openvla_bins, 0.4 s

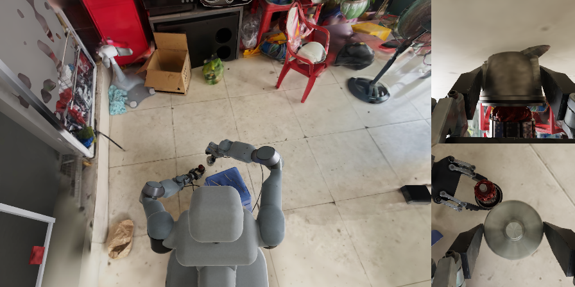R -40 119 1591, -35 32 88, 39 -81 45, 62. L -117 223 1739, 54 -22 81, -75 -58 33, 53. Camera 1639, -1 -49 -87

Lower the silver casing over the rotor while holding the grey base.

88 133 122 128 128 128 53 128 128 128 128 128 128 32
